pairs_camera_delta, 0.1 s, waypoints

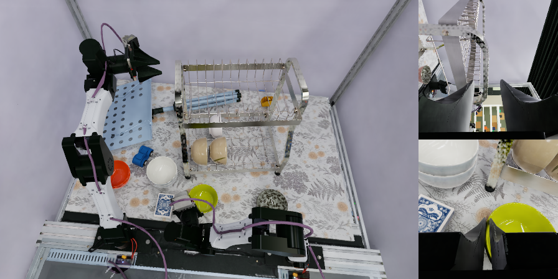R -78 218 912, -21 -69 69, 94 -33 -4, 8. L -166 -231 770, 98 -17 9, -1 -54 -84, 37. Camera 954, 2 -52 -85

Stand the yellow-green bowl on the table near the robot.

R: position x=+0 y=-2 z=-2 rotation rx=+1.0 ry=+0.6 rz=+0.2 grip=-8 | L: position x=+5 y=+5 z=-7 rotation rx=+1.4 ry=+0.6 rz=+1.5 grip=+1
